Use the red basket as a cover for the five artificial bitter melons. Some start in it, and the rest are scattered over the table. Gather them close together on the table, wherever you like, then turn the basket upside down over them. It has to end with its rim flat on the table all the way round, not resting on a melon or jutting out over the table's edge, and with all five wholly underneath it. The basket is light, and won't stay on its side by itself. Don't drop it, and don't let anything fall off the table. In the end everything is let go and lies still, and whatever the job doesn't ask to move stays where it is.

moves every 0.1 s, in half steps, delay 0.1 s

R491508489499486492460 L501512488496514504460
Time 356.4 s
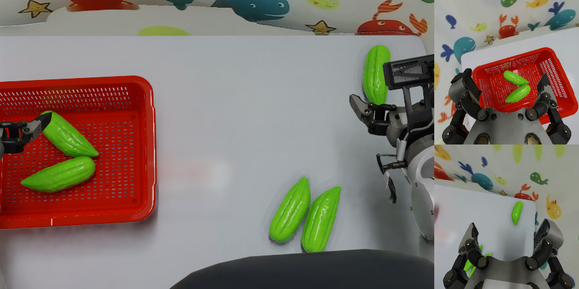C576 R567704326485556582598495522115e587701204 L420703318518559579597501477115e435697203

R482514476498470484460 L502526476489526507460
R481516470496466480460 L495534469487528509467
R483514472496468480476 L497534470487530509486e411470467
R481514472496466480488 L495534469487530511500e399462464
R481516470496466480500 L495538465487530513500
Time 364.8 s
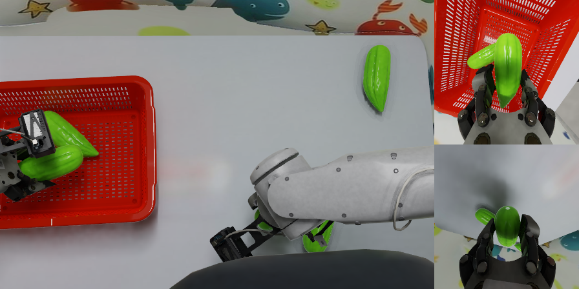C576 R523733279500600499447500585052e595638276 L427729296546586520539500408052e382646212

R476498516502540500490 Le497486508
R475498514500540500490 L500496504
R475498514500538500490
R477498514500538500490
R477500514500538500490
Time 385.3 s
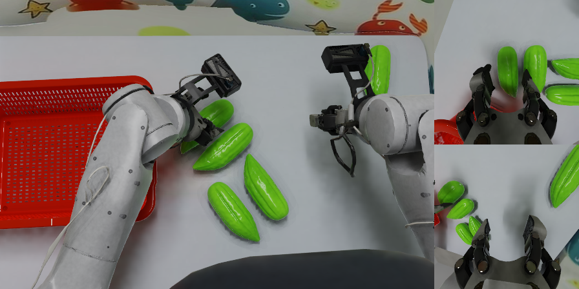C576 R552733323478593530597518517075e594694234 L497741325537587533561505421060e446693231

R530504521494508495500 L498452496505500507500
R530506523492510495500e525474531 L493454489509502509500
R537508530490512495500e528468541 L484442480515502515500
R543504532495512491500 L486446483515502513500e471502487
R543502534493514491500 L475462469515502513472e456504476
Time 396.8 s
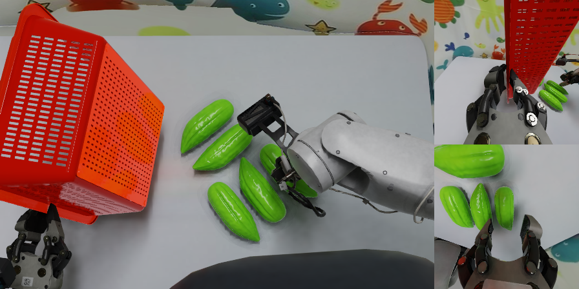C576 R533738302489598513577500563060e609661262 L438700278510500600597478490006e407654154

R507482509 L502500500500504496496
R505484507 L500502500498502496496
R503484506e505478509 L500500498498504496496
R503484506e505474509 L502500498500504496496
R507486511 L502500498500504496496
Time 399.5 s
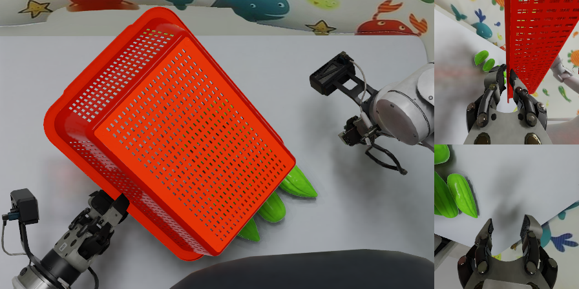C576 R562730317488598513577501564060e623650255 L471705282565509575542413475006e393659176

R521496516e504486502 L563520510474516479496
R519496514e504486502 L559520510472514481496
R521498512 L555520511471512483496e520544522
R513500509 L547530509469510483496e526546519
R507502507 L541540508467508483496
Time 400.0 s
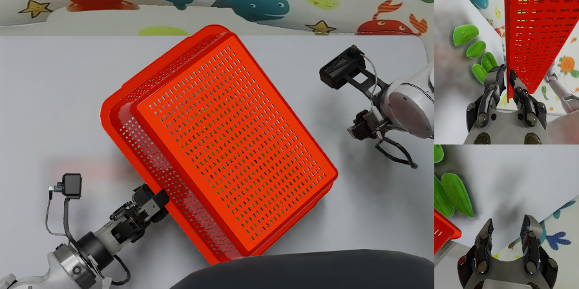C576 R565729319488598514577500564060e624649255 L484713284575518564525403498006e397669182

R506502505 L529548507467504485496
R504502504 L520548504467500487496
R504502504 L512556503481500492496
L510564503
L508572503
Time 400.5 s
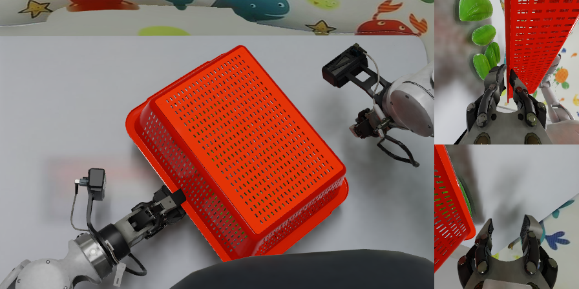C576 R566729319488598514577500563060e624649255 L487726285576524560518403515006e402676186

L508566501
L508540501
L506532499498502502496
L504532498
L504532498498502502496e520516500
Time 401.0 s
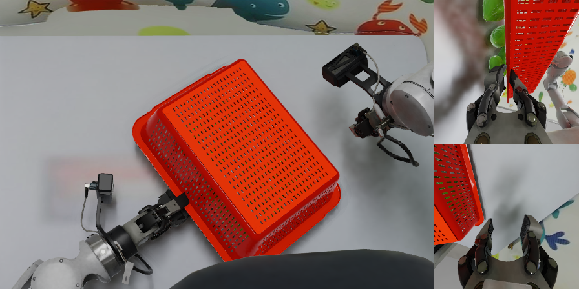C576 R565729319488598514577500563060e624648255 L487739285576525559519403516006e407682188

Re500488504 L504526498e518514498
Re500488504 L502518498
R504498502 L500518496498500504496
L502516496
L502518496496500502496
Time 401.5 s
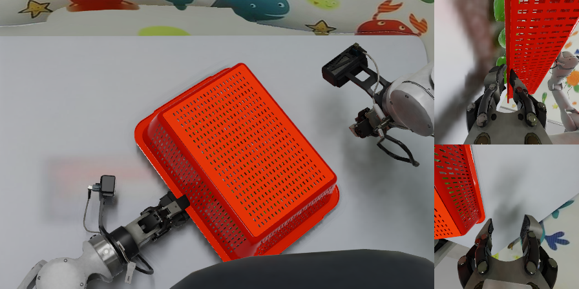C576 R565730319488598514577500563060e624647255 L487743285576527560521404517006e409683188

L500518496
L500518496496502504496
L501518494
L503512494
L503510494
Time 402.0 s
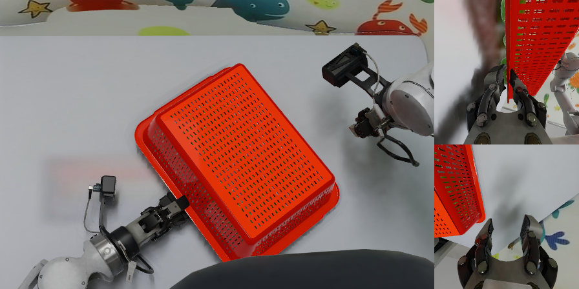C576 R565730319488598514577500563060e624647255 L487746286575529559522404518006e410684189

L503508494
L503506492
L505506492
L505506494
L503504494
L502502496
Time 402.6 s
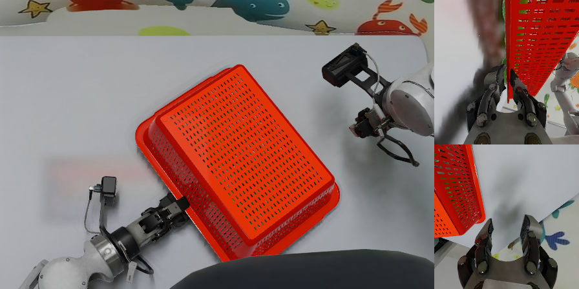C576 R565730319488598514577500563060e624647255 L487746285576529559522404519006e410684189

hold
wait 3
L500500498500500500540
L500500498500500500540
L500498504502500500535
L499496506502500500516
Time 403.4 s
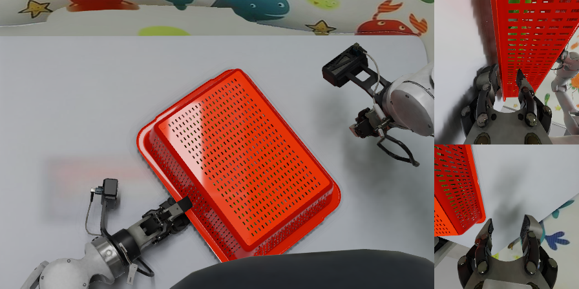C576 R566730319488598514577500563060e624647255 L487747284576530558523405519046e410684188

L498496504502498500505
hold
hold
hold
L490498495
L481498486
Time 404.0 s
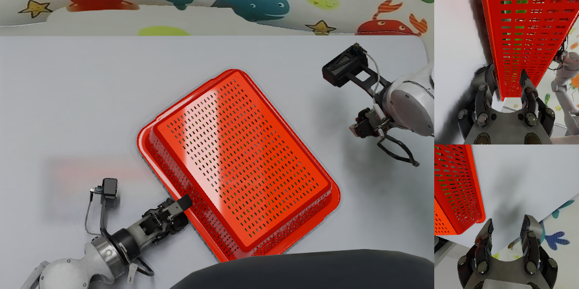C576 R566730319488598514577500563060e624647255 L486746284575529559523404518050e409682187

L470500477
L466498473
L463474470
L463448468
L472418477
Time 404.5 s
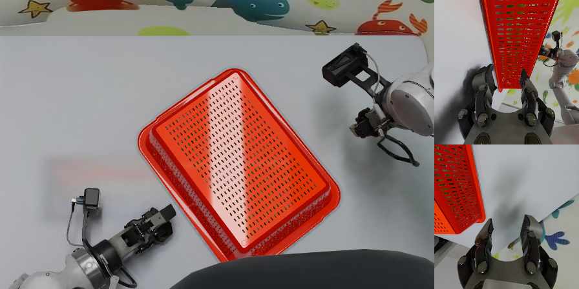C576 R566730319488598514577500563060e624647255 L477738278575529559523404519050e402675183

L485402485
L497436492e478464482
L501482494e499494488
L500504496
hold
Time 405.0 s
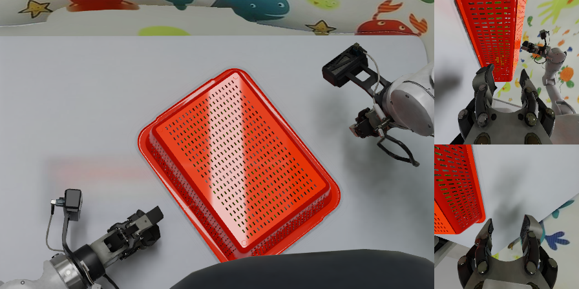C576 R566730319488598514577500563060e624647255 L476727277575529559523404518050e397668180

hold
hold
hold
hold
hold
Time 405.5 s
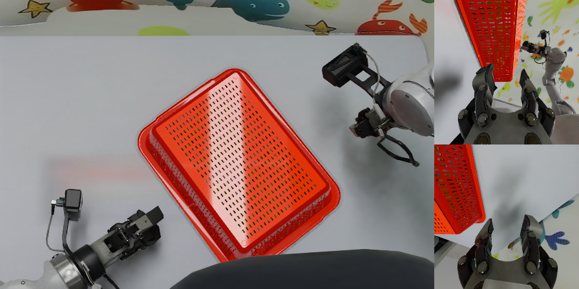C576 R566730319488598514577500563060e624647255 L476728277575529559523404518050e397668179

hold
hold
hold
hold
hold
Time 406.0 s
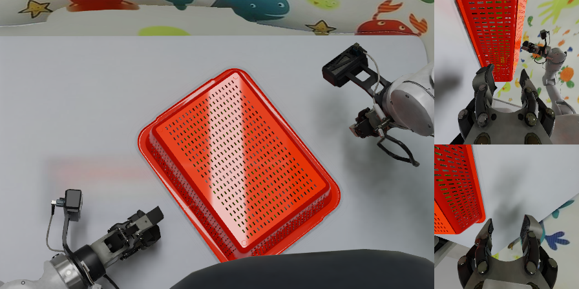C576 R566730319488598514577500563060e624647255 L476728277575529559523404519050e397668179

hold
hold
hold
hold
hold
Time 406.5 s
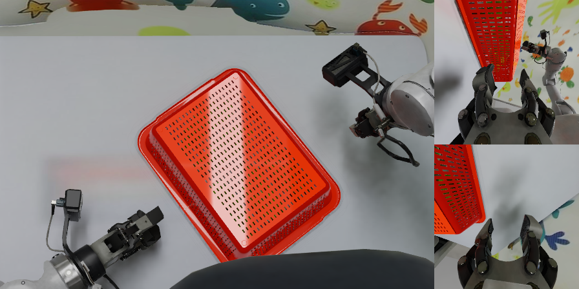C576 R566730319488598514577500563060e624647255 L476728277575529559523404519050e397668179

done
